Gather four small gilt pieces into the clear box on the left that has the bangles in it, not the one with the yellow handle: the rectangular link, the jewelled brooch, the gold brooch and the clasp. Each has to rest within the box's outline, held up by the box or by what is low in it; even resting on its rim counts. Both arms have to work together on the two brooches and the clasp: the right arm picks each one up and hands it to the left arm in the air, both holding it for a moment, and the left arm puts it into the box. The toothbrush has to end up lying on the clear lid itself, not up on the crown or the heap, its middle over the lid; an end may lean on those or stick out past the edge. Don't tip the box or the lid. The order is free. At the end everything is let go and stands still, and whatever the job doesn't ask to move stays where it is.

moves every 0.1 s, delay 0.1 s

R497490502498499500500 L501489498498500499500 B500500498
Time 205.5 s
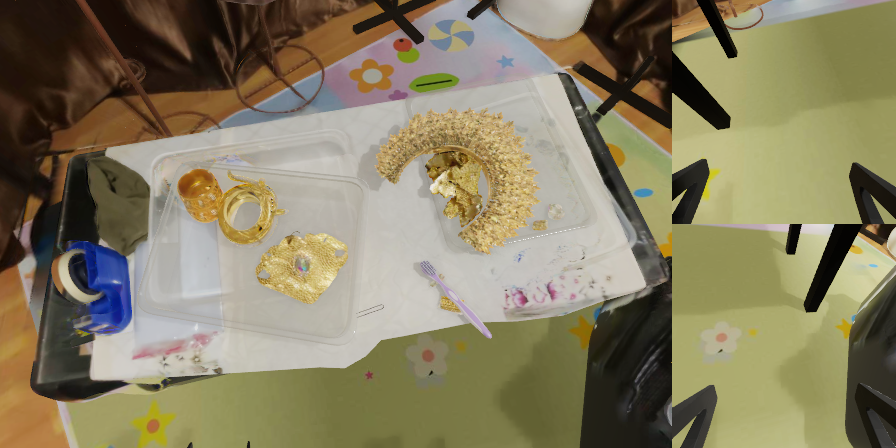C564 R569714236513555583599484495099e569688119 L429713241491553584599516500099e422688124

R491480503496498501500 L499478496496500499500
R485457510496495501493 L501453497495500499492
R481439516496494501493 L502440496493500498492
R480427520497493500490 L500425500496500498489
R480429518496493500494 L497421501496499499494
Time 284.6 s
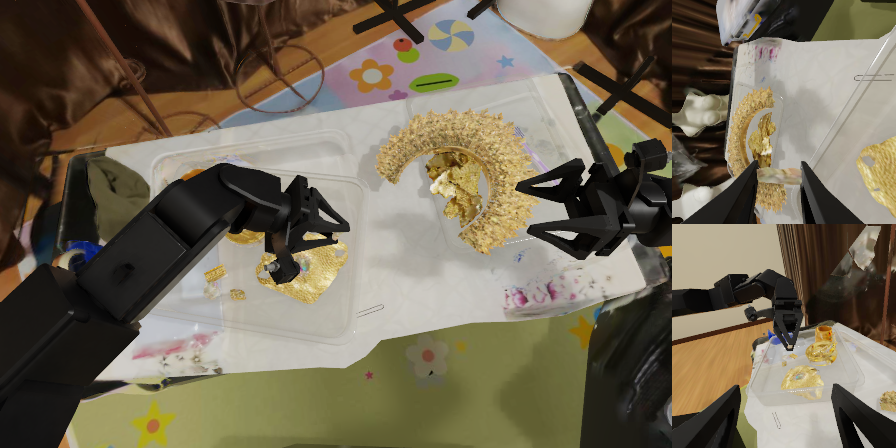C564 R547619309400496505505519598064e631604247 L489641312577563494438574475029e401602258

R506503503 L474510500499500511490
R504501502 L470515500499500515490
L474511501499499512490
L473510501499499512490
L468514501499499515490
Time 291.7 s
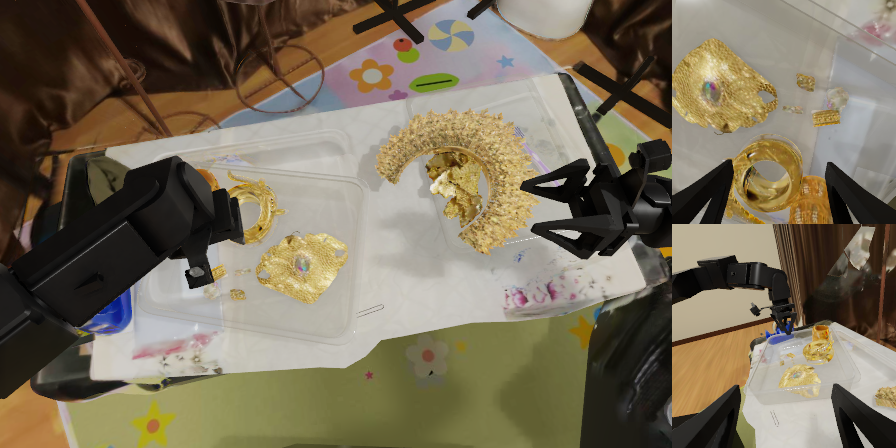C564 R548620310400496507506520598064e632605247 L442651312511599496404510475065e400579253

hold
hold
hold
hold
hold
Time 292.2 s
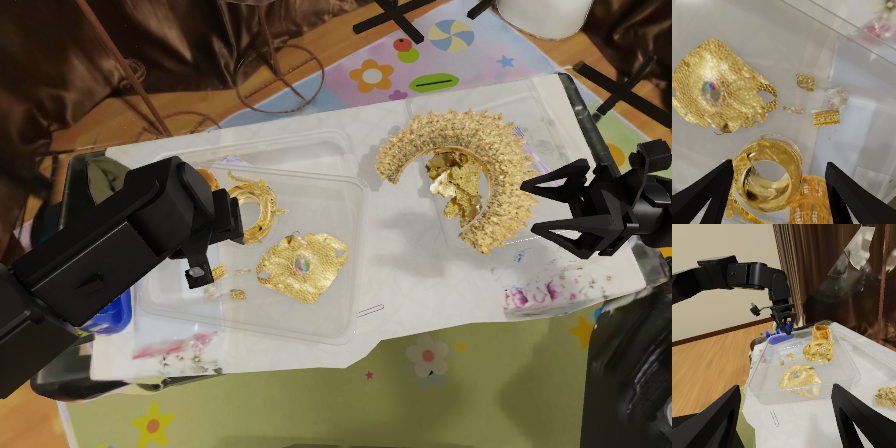C564 R548620310400496507506520598064e632605247 L442651312511599496404510475065e400579253

hold
hold
hold
hold
hold
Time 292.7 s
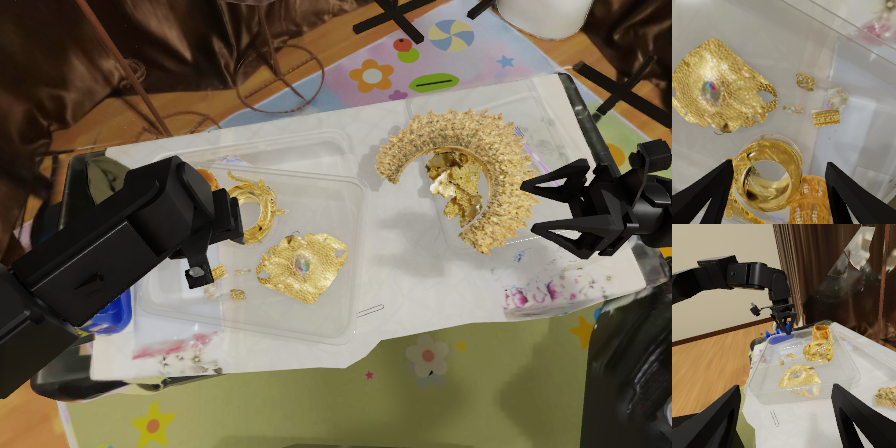C564 R548620310400496507506520598064e632605247 L442651312511599496404510475065e400579253

done
